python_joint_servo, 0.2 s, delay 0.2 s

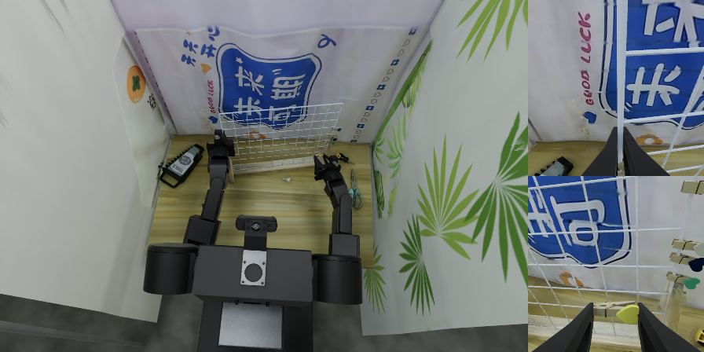R joints -14 15 -1 -77 -21 24 11, 558 -228 246, 93 35 -12, 34 -94 -9, 37. L joints 19 -1 -11 97 -1 14 -35, 568 169 364, 99 6 -14, 6 -100 0, 4. Camera -138 -29 1365, 47 2 -88, 6 -100 1
right.servo_j([-0.244, 0.254, -0.017, -1.345, -0.360, 0.412, 0.194])
right.gripper.move(0.037)
left.servo_j([0.339, -0.024, -0.200, 1.689, -0.020, 0.248, -0.604])
left.gripper.move(0.004)

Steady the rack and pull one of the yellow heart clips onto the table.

right.servo_j([-0.159, 0.135, 0.168, -1.419, -0.195, 0.378, 0.302])
right.gripper.move(0.026)
left.gripper.move(0.000)
